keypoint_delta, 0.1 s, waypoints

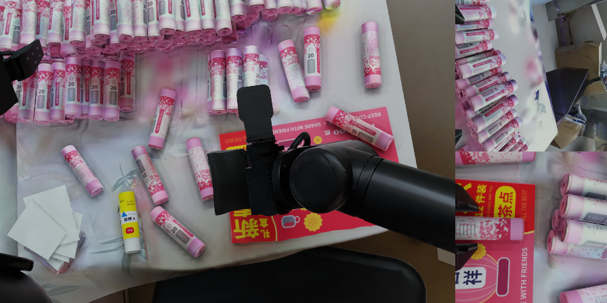R -173 824 167, -23 94 24, 97 20 14, 35. L -508 593 355, 27 58 77, 95 0 -33, 105. Camera 852, -26 94 23, 96 27 0

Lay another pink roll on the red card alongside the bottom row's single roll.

R500494500494499499506501501
